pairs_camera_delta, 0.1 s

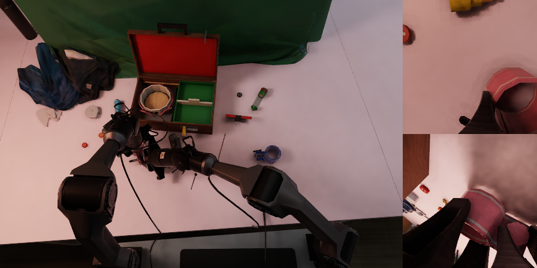R -199 85 926, -69 8 72, 24 96 11, 22. L -229 43 938, -10 33 94, 70 -65 30, 54. Camera 903, -2 -42 -91

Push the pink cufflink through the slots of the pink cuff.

R: position x=+2 y=+1 z=+0 rotation rx=+0.0 ry=+0.4 rz=-0.6 grip=-10 | L: position x=+2 y=+0 z=+0 rotation rx=+0.0 ry=+0.4 rz=-0.3 grip=-7
